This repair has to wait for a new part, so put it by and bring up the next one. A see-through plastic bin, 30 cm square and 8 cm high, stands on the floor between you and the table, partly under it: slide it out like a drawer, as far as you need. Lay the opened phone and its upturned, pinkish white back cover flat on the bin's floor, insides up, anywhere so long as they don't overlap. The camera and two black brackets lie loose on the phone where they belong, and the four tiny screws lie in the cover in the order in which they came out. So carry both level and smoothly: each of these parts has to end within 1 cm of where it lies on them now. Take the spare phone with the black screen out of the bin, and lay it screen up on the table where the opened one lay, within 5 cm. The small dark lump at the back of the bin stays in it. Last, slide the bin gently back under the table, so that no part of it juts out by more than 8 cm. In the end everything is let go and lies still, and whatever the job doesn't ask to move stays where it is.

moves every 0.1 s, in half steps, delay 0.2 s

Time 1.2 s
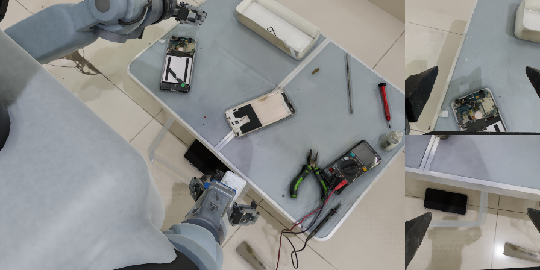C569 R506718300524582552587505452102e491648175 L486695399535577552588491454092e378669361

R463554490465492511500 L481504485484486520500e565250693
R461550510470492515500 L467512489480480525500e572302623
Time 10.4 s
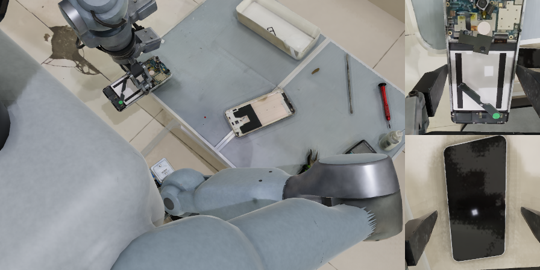C569 R479779305487598513579502561091e550644282 L455708363505600505563501422072e379604400

R503514500500498500468
R497504497499498501468
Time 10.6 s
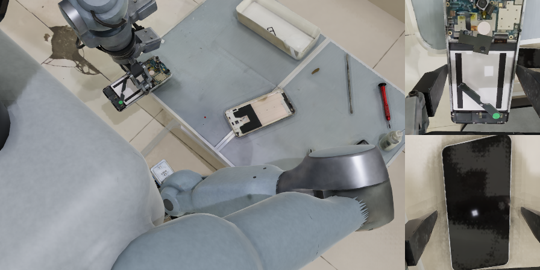C569 R479781305488598513579502561091e549644283 L455708363505600505563501422072e379604400

R499500499499500501477
R499500501500500500487
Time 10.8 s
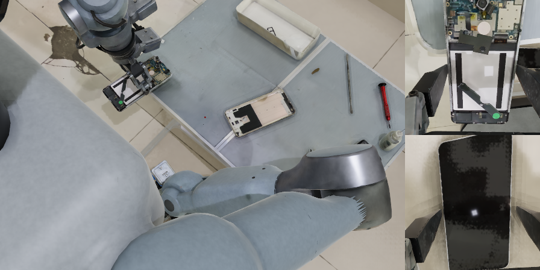C569 R479781305487598513578502562073e549645283 L455708363505600505563501422072e379604400

R500490500500500500487
R499480499500500500487
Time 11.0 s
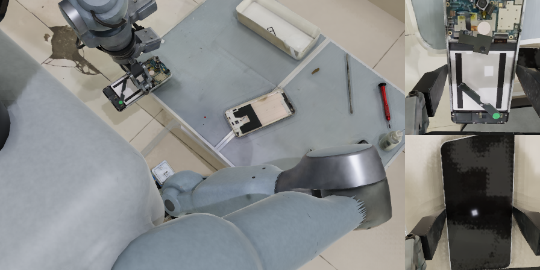C569 R479781305487598513578502562073e549644283 L455708363505600505563501422072e379604400

R497458500
R497440503e519460509
